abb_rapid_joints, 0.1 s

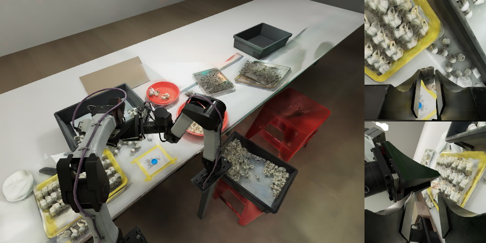R joints 19 97 29 69 -37 68, 328 -1 164, 56 83 2, 33 -21 -92, 39. L joints -38 108 97 -69 -35 -88, 351 60 148, 47 36 -81, 76 -63 16, 23. Camera -211 120 837, 50 -42 -76, -65 -76 0
T_ROB_R: MoveAbsJ [19.1,96.7,29.2,69.0,-36.6,67.6], vmax, fine, tool0;
T_ROB_R: g_MoveTo 38.9;
T_ROB_L: MoveAbsJ [-38.2,108.1,97.2,-69.0,-35.0,-88.0], vmax, fine, tool0;
T_ROB_L: g_MoveTo 23.1;

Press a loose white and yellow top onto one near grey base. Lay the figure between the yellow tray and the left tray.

T_ROB_R: MoveAbsJ [11.7,85.4,21.9,59.4,-42.2,66.8], vmax, fine, tool0;
T_ROB_R: g_MoveTo 39.3;
T_ROB_L: MoveAbsJ [-29.7,102.9,92.1,-61.4,-34.3,-74.6], vmax, fine, tool0;
T_ROB_L: g_MoveTo 0.0;
